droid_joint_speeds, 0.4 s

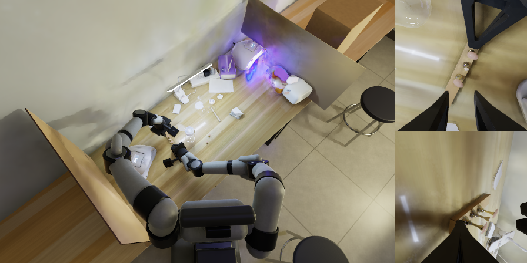R joints -33 10 -88 -85 -38 43 -3, 419 162 15, 68 50 -54, 43 32 84, 0. L joints -68 36 -83 -60 0 -25 -58, 469 200 71, -10 -20 -97, -81 59 -4, 27. Camera -39 50 1174, 42 -2 -91, -4 -100 0

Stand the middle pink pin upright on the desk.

[0.00, 0.00, 0.00, 0.00, 0.00, 0.00, 0.00, 1.00, 0.06, -0.05, 0.01, 0.06, -0.05, 0.01, 0.05, 0.69]
